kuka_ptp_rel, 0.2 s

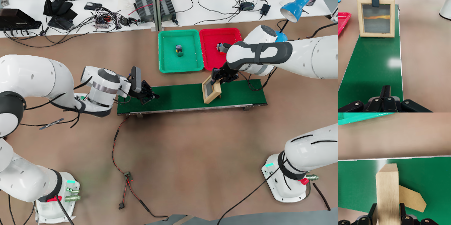R joints 7 -8 20 -146 40 144 -2, 406 -259 174, 1 39 -92, -5 -92 -39, 34. L joints -32 11 -15 -134 -98 147 132, 365 40 159, -1 -79 -61, -100 1 1, 0. Camera -191 1 1083, 45 -2 -89, -8 -100 -2

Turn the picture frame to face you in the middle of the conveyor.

R: PTP_REL {A1 -0.02, A2 0.01, A3 -0.20, A4 0.42, A5 -0.21, A6 -0.81, A7 -0.72}
R: GRIP(0.0)
